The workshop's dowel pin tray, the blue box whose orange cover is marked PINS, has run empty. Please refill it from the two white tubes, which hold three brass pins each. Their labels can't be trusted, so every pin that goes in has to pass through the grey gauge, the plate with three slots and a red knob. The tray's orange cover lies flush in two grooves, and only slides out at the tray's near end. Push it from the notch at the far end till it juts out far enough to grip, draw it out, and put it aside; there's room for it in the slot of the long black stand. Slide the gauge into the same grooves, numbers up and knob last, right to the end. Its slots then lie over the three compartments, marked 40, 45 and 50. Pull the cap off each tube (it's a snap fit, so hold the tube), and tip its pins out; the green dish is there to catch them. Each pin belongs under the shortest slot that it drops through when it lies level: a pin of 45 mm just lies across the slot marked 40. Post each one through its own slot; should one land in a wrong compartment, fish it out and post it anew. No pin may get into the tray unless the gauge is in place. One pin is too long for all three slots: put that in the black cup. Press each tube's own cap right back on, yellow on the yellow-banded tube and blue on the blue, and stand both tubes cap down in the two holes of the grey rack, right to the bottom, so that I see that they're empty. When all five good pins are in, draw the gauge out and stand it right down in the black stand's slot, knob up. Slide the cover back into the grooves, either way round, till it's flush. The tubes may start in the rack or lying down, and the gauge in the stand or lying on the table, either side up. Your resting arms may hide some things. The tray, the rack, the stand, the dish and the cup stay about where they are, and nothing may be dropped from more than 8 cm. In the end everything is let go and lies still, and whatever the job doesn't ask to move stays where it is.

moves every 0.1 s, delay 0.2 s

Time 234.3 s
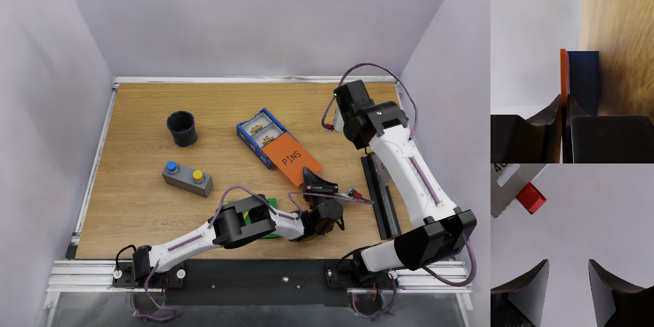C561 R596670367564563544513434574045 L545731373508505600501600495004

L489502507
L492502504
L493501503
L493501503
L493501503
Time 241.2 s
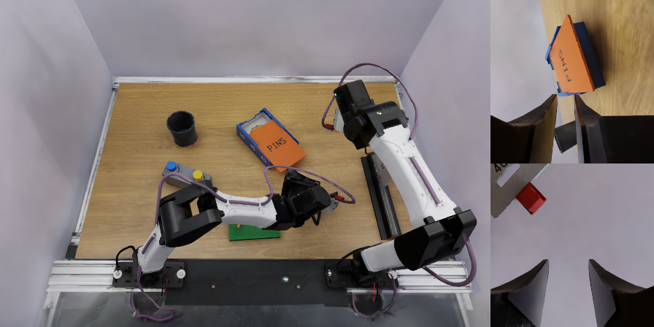C561 R596670367564563544513434574045 L529724360530556578487583445019

L438530437446490509500
L437517435447486510500
L439507433449485510500
L445500437453485510500
L453494442457485508500
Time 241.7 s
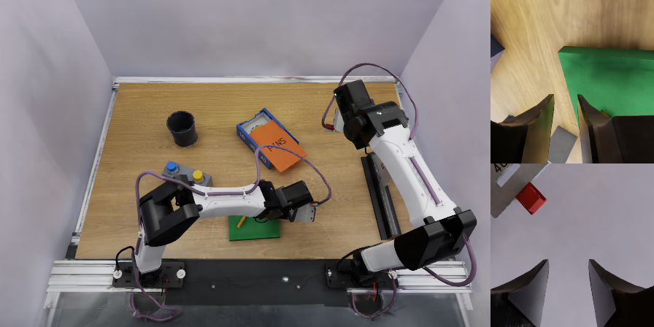C561 R596670367564563544513434574045 L509735341514594532487534407025

L469497460469489505500
L482501476479493501500
L494506491490497499500
L498511500497499499500
L497511502
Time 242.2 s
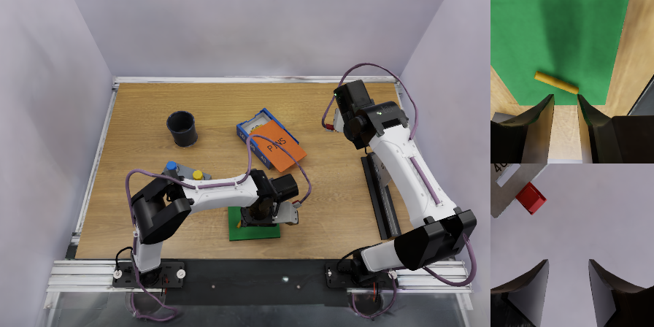C561 R596670367564563544513434574045 L498736330504600501498501400025

L497509502
L497506502
L496505501
L495505501
L495505501
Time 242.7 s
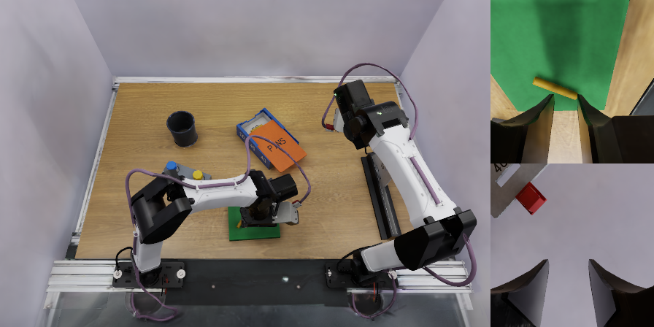C561 R596670367564563544513434574045 L498738330506600501498501400025

L495505501
L496505500
L497504499
L498503498
L499502498
hold
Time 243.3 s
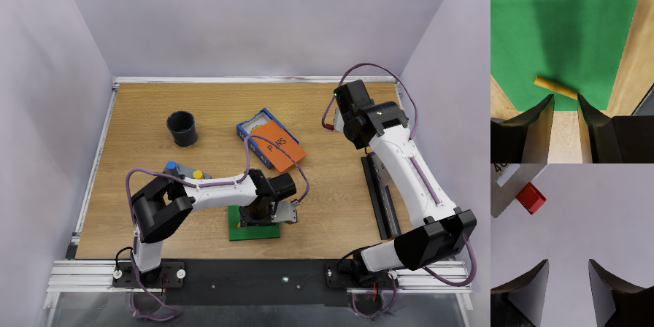C561 R596670367564563544513434574045 L497739330505600501499501400025

hold
hold
hold
L497491501499479500500
L494481501498456501500
L495483504498441500500
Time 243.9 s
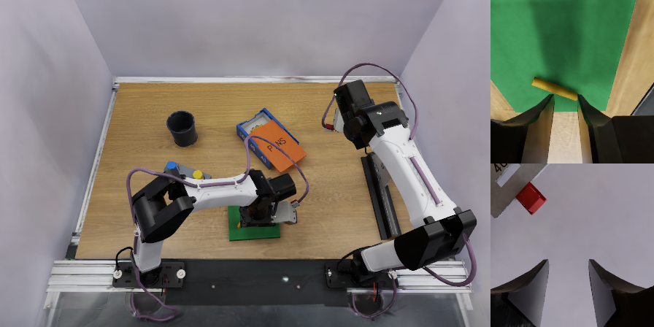C561 R596670367564563544513434574045 L497739330505600500501500400025

L500486507499436498500
L505488508500438497500
L506487507500440497500
L508490509501448497500
L510492511502455496500
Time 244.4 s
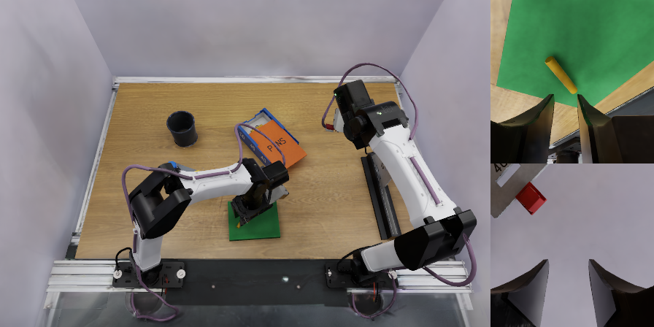C561 R596670367564563544513434574045 L494737332503600500563498422025

L509500509502474497500
L506507506502490498500
L506507504502498498500
L504506502
L503502502
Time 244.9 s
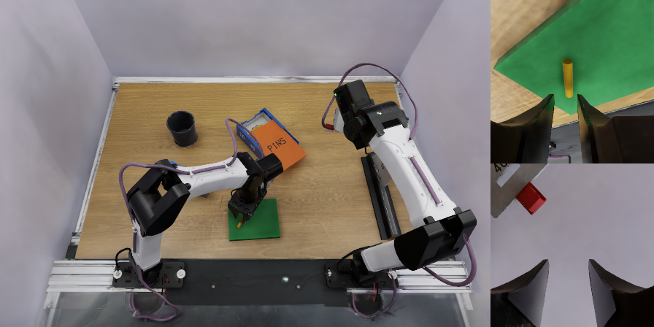C561 R596670367564563544513434574045 L495738334504600501583498445025

L504500502
L504499502
L503499502
L503499502
L502499501
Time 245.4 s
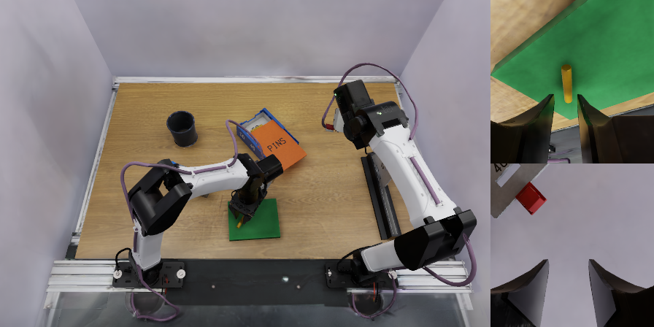C561 R596670367564563544513434574045 L495739334504600502583497445025

L501499501
hold
hold
hold
hold
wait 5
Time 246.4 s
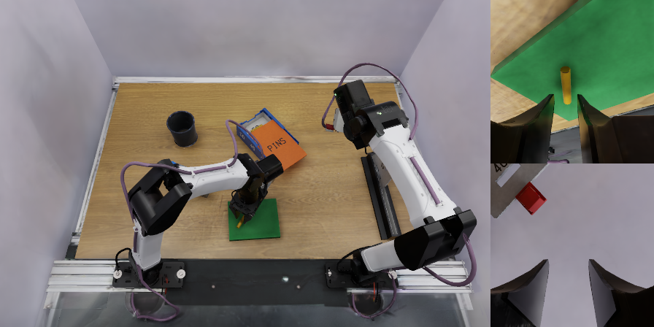C561 R596670367564563544513434574045 L495739334505600502584497445025

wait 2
L501504500499500501500
L501509499498499502500
L501509499
L501509500
L501508501
L502507501
L502507500
L501507500
L500507499
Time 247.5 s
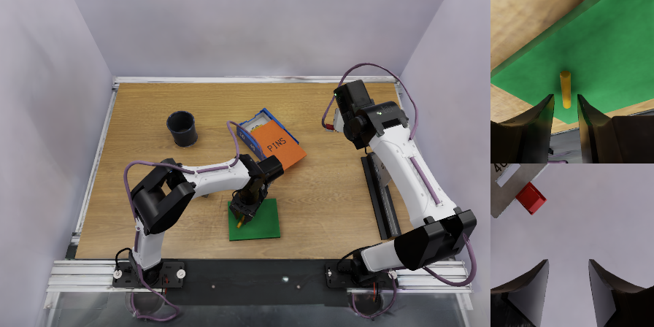C561 R596670367564563544513434574045 L496741334504600501584497446025

L499506499
L499506499
L499506498
L499506498498501502475
L499503499499501501475
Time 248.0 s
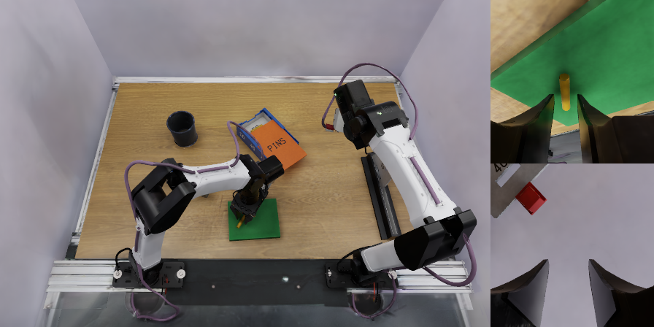C561 R596670367564563544513434574045 L496742334504600501584497446025

L500501500500500501485
L500500500500500500492
L500500500500500500492
L499500500500500500492
R479516505493493506491 L494476501499500502492
R457531511486486512491 L489451502498499504492
R437554513480478517485 L483442523502496502492
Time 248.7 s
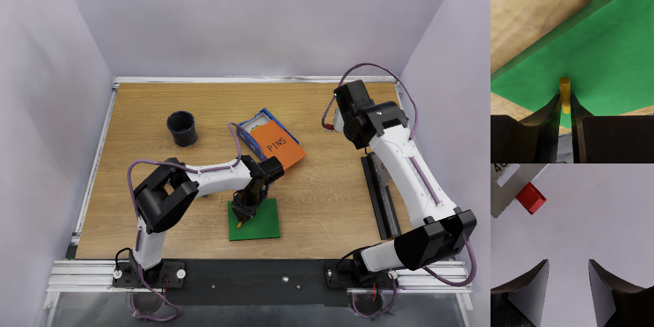C561 R596671367564563544513435575043 L496743334503600500584498446010

R422570511476473519491 L477440545506492500492
R421575503475471519487 L461448568510487499492
R422574499475471518492 L450454581513485500492
R422570498475471519487 L446457583514486500492
R420567497476471520492 L446459580514488500492
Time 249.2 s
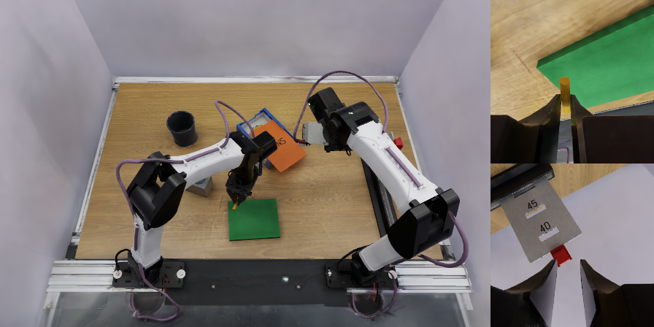C561 R573692371538584539500458591022 L488728351502600505591500460010

R419565497477472522489 L447462574513490500492
R419565497479473523494 L446467571512490501492
R428561499482478522488 L443472568511490502492
R437558501485482521494 L441473568511490501492
R462543499490489513500 L439476568511491500492
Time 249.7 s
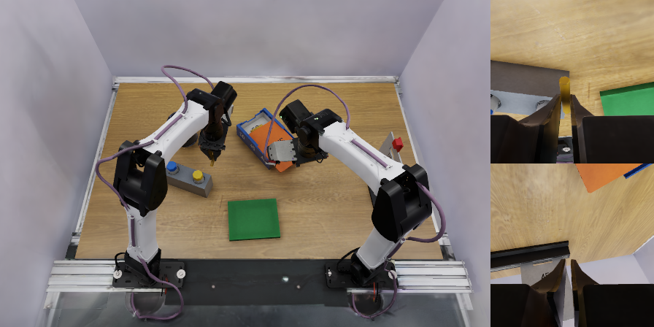C561 R548715373508597522479480596002 L469716382503598521598502481010

R483529495494495506500 L439478567511491499492
R494514493497497502500 L443487562510493498492
R496507493498498501500 L449495558509494497492
R496505494498498501500 L469502536506498497492
R496504493498498501500 L486504518503500498492
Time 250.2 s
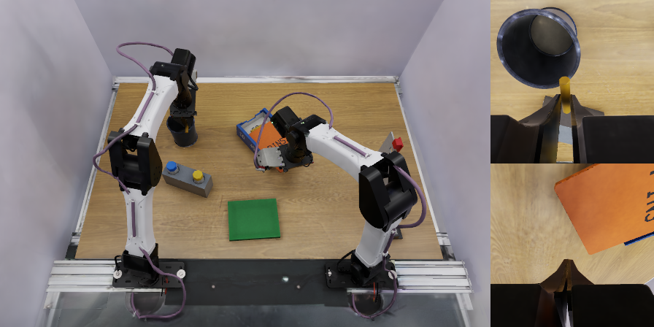C561 R541725374498599516475484595000 L447713409499594534600501498010

R497505493497498501500 L499499505502503499492
R497505492497498501500 L503494504503503499492
R497504493497498501500 L503494504503503499492
R497503494498498501500 L502494504504503499492
R497500496 L502494504504503500492
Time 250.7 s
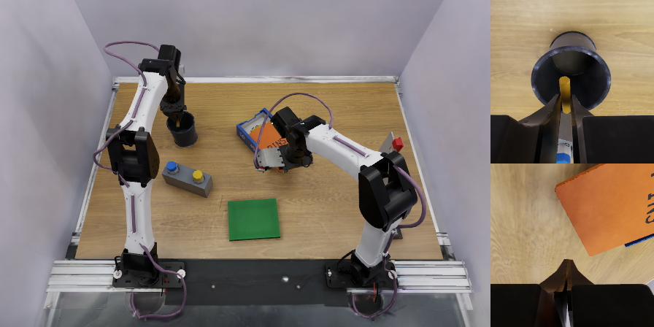C561 R541726374498599515475485596000 L442715412500594533600500501010

R497500497 L502494504503503500492
R498499499 L502490504504503500492
R499498500 L502489504504502500492
L502490504504501499492
L501490503503501499492
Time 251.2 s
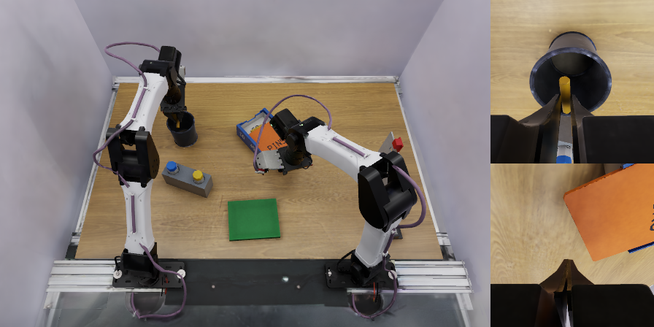C561 R540727373497599514473486595000 L442716413500594534600500499010

L501490501
L500491500
L500491501
L500492500
L499494501
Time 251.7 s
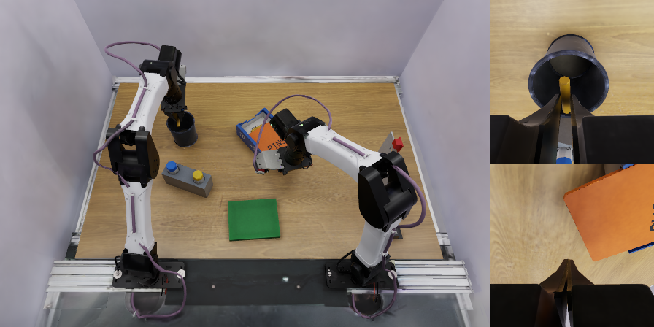C561 R540727373497599514473486595000 L443716413501594535600499498010

L499497500
hold
hold
hold
hold
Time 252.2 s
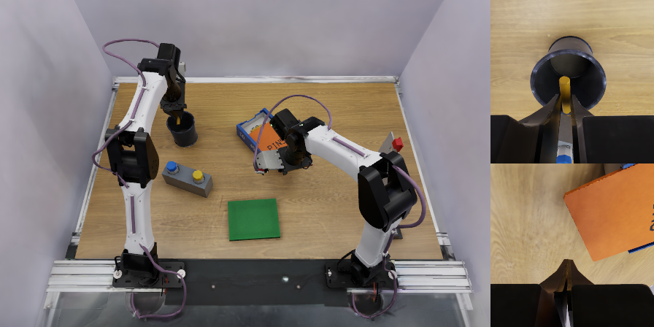C561 R540726373497599514473486595000 L443714414502593536600499498010

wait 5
L500515503501499500492
L501528507503499500492
L501538506
L500541507
L500531506502499500492
L500520504502499500492
L500510504
L499509502
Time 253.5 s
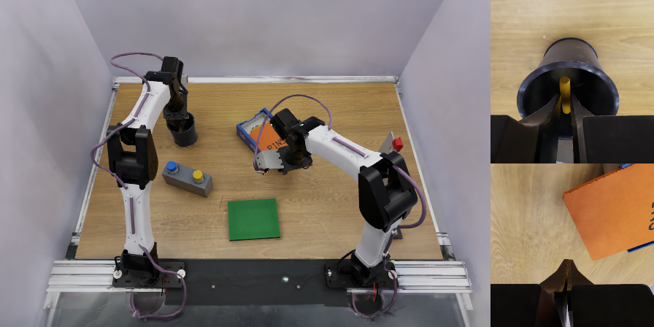C561 R540726373497599514473485595000 L443726413501594535600499498010

L499507501
L499507500
L499507499
L499507499
L499506499500499501514
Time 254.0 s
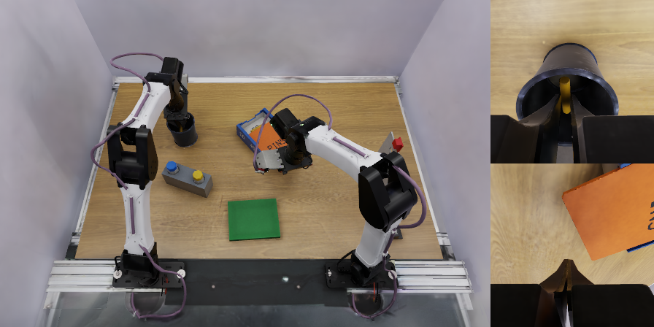C561 R540726373497599514473485595000 L443726414502593536600499498010

L500502500500499500511
L500500501501499500509
hold
hold
hold
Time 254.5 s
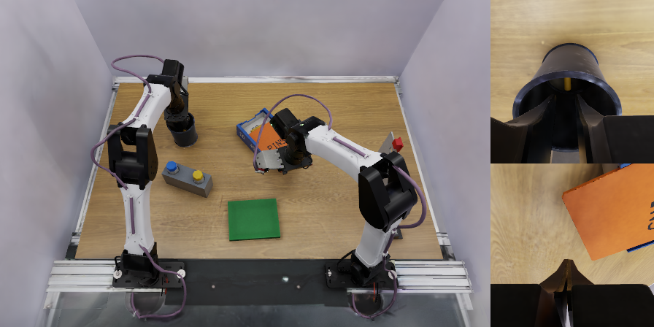C561 R540726373497599514473485595000 L443728413502593536600499498020

L500489495497500500500
L499477491496500501500
L499465491496500501500
L499459493497500501500
L500468497498500500500
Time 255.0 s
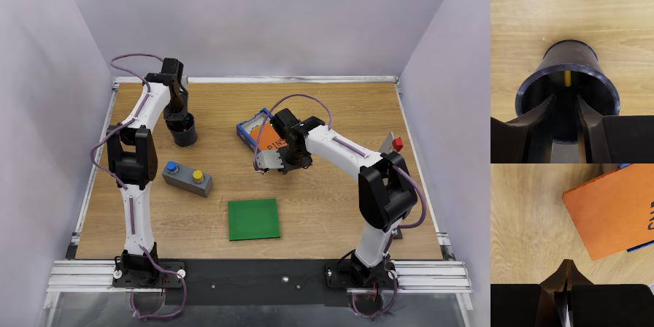C561 R540726373497599514473485595000 L443723413501593536600499498020

L500481499498500500500
L500496497497500501500
L499505496496500501500
L500509496495500501500
L500509497496500501500
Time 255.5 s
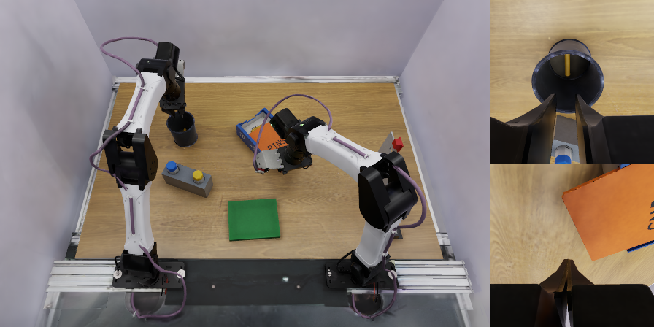C561 R540726373497599514473485595000 L443712414502592540600499498020

L500509498496500501500
L500509499496500501500
L500508499496500501500
L500508500
L500508500
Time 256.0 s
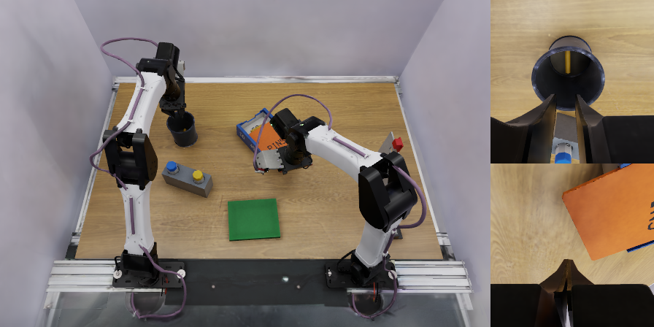C561 R540726373497599514473485595000 L443712413502592538600499498020

L499506499
hold
L499498501
L500498501
L500498501
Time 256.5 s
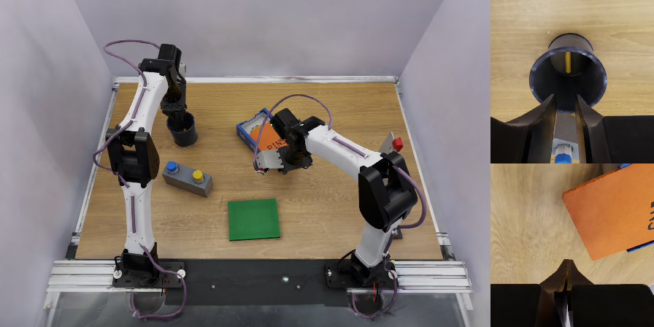C561 R540726373497599514473485595000 L443714413501594535600500498020

L500498501
L500498501
L500498501
L500498501
L500498501
L500498501
L500498501
L500498501
L500498501
L500498501
L500498501
R495516504501500500500 L500476478501504500507
R490532508502499501500 L500454455501508500507
R487532512500499500500 L498439435510510499513
R486530513497499498500 L498430426520512498508
R483520519496500498500 L495433427531511497513
R478508526 L494437441540510496509
R478504526 L491448455541506497518
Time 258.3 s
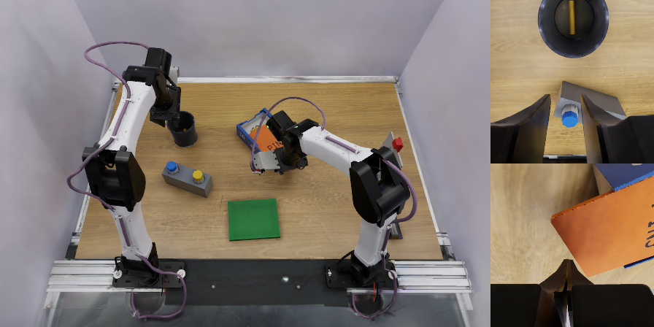C561 R537732377497599514473485595000 L440695389504588547600500493035

R481507519499499500500 L489456463539503498513
R487511510 L490479477524502500515
R490512506498499499500 L492501486510501501508
R492511504 L497513499500502502505
R494511503 L499520503496502502500
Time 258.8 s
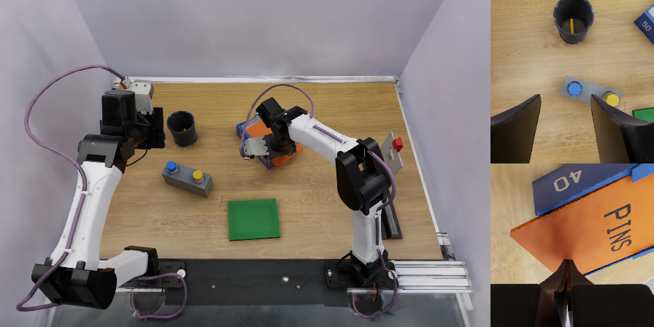C561 R529730388494598519473480594000 L436676369508559580599499490059

R496511500 L499518504496502502500
R497513498497499499500 L499514503497502501500
R499514496497499498500 L499514503497502501500
R499514495497499498500 L499514503498502501500
R511507479494500496500 L499512503498502501500
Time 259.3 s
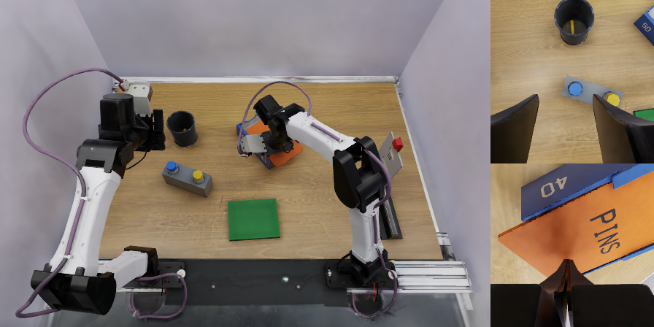C561 R528729390493598520473479594000 L436678369508561579599500490059

R524500463491500494500 L500508503
R526480462491500494500 L500501503
R522453469494501496500 L500499502
R510456485498501499500
R501468497501501501500
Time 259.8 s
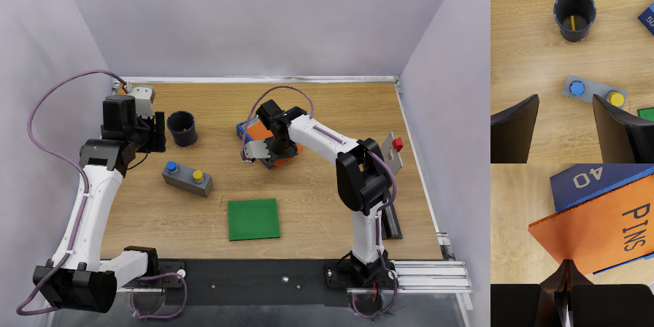C561 R533726382498599513472487595000 L436682370509562578599501488059

R501487498
R502497496
R502499496
R501498497
R501498498
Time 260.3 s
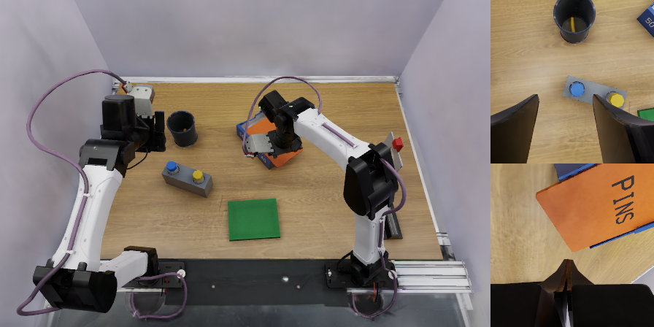C561 R533719382497599515472484595000 L436681370509562578599500488059

R501498498
R500498498
hold
hold
hold
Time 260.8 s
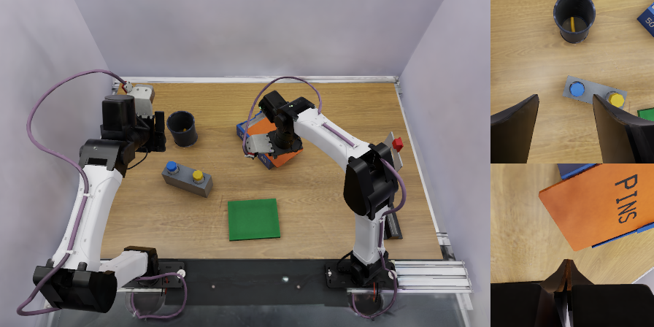C561 R533719382497599515472485595000 L436681370509562578599500488059

hold
R502518497502500502500
R505538495503500503500
R507548492502500503500
R504544497502500503500
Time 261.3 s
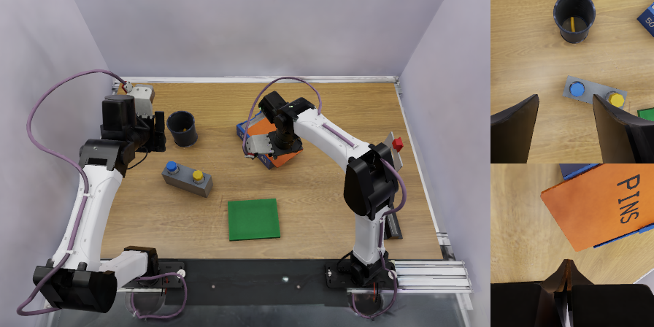C561 R534722379498599514473486595000 L436681370509562578599500488059

R494528511503500503500
R489517518502500502500
R484510524
R481508528
R484508523500499501500
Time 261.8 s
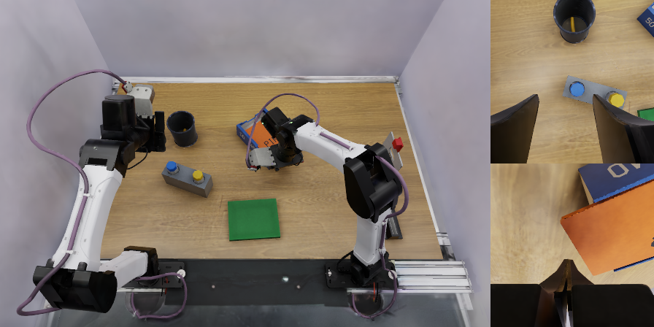C561 R533731380497599515473484595000 L436681370509562578599500488059

R488507516500499501500
R494509507
R494509507
R496512504
R498513501497499499500
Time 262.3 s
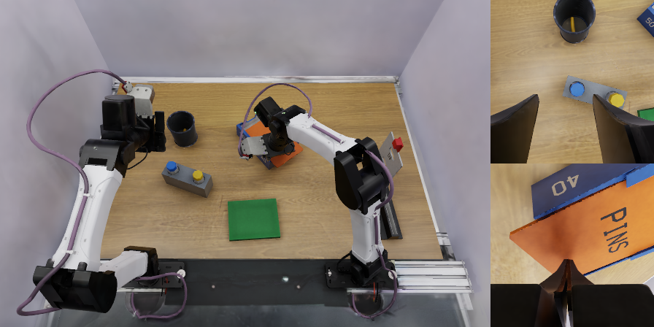C561 R528729388494598519473480594000 L436681370509562578599500488059

R500514498497499499500
R500514497497499499500
R513508481494499497500
R526502465491500495500
R527481462491500495500
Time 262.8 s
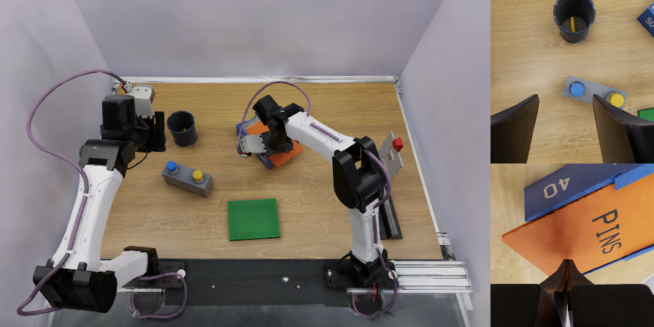C561 R528729389494598519473480594000 L436681370509562578599500488059

R522454469494500497500
R511456487498500500500
R502468499502500502500
R501486500
R502497498
